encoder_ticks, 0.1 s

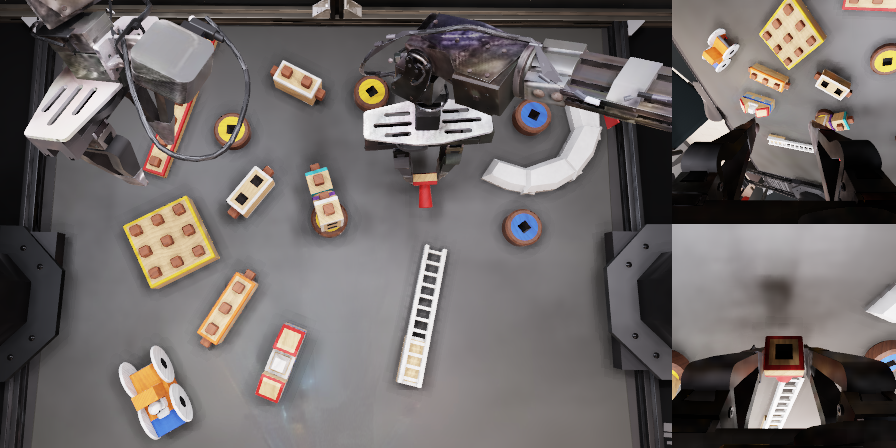R joints -32 26 3 9 77 55, 167 -121 54, -29 -13 -95, 3 -99 12, 31. L joints 43 -2 8 -28 92 56, 141 179 233, -46 -21 -86, 87 -29 -39, 50. Camera 3 0 712, 14 0 -99, 0 -100 0
1681,2345,2079,2148,2927,2671,31,2532,2030,2145,1726,3092,2683,50

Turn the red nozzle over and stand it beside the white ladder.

1828,2338,2028,2005,3023,2841,0,2532,2030,2145,1726,3092,2683,50
